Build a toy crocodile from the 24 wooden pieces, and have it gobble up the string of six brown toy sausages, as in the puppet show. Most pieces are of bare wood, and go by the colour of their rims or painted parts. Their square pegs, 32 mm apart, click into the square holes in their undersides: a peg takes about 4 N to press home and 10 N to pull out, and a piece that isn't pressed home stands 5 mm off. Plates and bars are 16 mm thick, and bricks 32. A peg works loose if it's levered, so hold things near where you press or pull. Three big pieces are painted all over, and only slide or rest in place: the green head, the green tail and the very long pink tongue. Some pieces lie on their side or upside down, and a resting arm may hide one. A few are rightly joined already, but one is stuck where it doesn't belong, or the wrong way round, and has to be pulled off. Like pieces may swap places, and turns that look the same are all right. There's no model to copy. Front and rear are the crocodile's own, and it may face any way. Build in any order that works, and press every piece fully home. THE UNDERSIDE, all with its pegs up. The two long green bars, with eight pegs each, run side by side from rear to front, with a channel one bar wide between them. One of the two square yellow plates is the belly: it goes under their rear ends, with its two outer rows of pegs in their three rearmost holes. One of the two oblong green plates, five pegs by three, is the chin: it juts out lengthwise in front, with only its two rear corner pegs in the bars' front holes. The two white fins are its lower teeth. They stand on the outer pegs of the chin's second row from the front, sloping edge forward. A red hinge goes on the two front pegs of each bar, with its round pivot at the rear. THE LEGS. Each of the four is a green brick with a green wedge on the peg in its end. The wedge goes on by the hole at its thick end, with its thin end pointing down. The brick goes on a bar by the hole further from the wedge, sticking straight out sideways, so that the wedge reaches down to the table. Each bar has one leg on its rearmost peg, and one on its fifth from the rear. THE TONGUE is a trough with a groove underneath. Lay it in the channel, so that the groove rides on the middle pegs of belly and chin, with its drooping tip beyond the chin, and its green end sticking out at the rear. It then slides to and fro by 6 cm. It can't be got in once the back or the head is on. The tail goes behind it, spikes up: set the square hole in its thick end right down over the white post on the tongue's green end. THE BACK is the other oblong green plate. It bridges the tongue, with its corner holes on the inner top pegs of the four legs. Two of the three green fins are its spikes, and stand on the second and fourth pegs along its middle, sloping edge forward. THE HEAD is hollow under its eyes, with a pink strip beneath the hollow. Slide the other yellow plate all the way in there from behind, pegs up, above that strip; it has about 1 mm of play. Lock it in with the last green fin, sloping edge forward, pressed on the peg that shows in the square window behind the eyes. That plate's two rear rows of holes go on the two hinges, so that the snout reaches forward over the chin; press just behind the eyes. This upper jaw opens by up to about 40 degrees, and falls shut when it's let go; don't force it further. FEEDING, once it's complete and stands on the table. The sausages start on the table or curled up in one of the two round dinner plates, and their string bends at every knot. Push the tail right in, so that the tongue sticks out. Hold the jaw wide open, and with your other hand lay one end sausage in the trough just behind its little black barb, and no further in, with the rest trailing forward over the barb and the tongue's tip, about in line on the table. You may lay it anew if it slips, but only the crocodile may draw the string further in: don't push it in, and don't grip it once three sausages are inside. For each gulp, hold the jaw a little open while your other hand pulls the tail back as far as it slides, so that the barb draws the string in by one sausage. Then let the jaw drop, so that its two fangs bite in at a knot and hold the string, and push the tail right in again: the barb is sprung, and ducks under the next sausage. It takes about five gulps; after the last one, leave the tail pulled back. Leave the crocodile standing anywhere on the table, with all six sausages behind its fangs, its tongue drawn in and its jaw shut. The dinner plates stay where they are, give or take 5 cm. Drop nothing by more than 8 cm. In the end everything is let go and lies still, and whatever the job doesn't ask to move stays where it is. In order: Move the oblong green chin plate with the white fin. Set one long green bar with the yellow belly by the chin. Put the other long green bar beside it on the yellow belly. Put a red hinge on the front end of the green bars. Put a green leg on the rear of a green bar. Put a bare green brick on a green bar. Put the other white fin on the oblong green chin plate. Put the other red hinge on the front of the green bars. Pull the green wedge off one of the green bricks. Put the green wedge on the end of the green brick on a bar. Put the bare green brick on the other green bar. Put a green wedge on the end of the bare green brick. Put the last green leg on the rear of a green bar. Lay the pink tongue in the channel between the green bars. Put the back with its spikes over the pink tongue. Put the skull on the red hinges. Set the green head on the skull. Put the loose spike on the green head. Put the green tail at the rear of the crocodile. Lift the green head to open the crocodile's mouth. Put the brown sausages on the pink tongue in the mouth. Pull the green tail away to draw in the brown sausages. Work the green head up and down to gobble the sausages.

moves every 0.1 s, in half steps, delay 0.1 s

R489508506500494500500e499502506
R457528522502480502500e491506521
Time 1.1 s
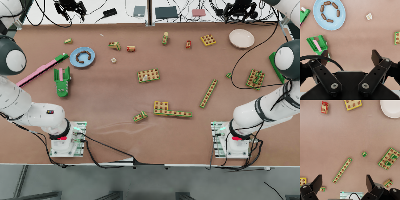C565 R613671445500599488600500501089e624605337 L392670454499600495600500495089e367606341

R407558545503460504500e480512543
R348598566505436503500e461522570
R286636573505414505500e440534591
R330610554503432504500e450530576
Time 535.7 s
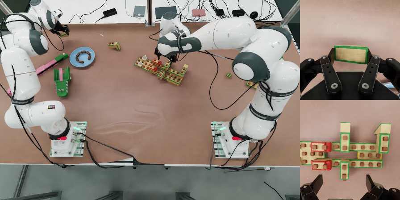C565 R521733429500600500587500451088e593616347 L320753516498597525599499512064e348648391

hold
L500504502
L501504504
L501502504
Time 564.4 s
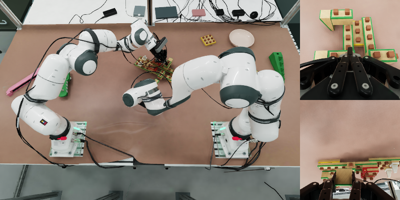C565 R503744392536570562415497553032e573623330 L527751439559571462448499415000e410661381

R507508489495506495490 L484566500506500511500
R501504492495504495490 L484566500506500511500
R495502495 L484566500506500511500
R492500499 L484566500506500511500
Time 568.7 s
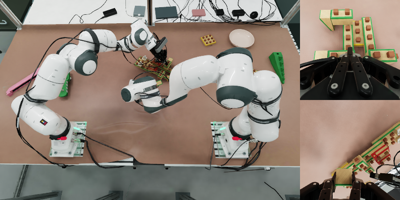C565 R506745394541572556466455583032e571626330 L527751439559571462448499415000e410661381

R483528521532558538490e467534511 L484566500506500511500
R485528522532560538490e467536513 L484566500506500511500
R485528522534560538490e467536513 L484566500506500511500
R485528522534562540490e469536512 L484566500506500511500
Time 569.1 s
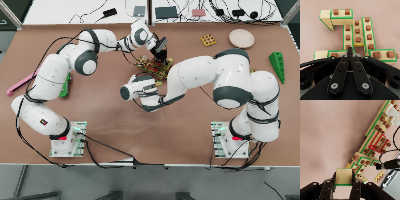C565 R506747396543572555500440580032e569627331 L527751439559571462448499415000e410661381

R485528524536564539490e469536512 L484566500506500511500
R485528524536564539490e470536514 L484566500506500511500
R485528524536564539490e470538514 L484564500506500511500
R487530524536564539490e470538514 L484566500506500511500
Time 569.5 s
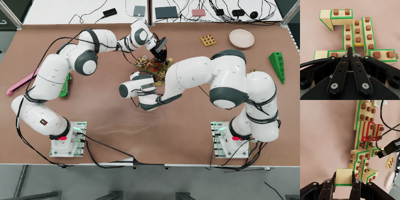C565 R506748398545572553536431562032e567630332 L527751439559571462448499415000e410661381

R487530524538566539490e472538514 L484566500506500511500
R488530526538566539490e472538516 L484566500506500511500
R487530524538564539490e472538516 L484566500506500511500
R487530524538564537490e472538516 L484566500506500511500
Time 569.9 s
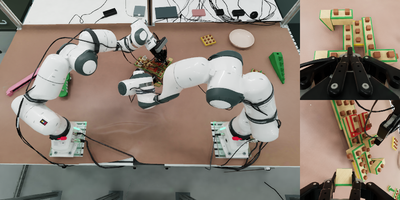C565 R506750400547571551566432533032e565632333 L527751439559571462448499415000e410661381

R489530524538564537490e474538516 L484566500506500511500
R489530524537562535490e474538516 L484566500506500511500
R489530524537562533490e474538518 L484566500506500511500
R489530524535560533490e474538518 L484566500506500511500
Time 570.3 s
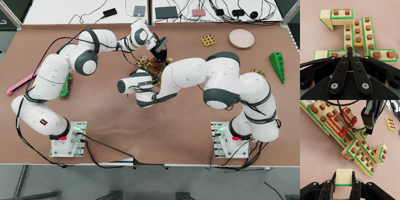C565 R506752402550571550582443498032e563634333 L527751439559571462448499415000e410661381

R489532524535558531490e476538518 L484566500506500511500
R489530524535556531490e476538518 L484566500506500511500
R491530523534554529490e476538518 L484566500506500511500
R491530521532552528490e478538515 L484566500506500511500
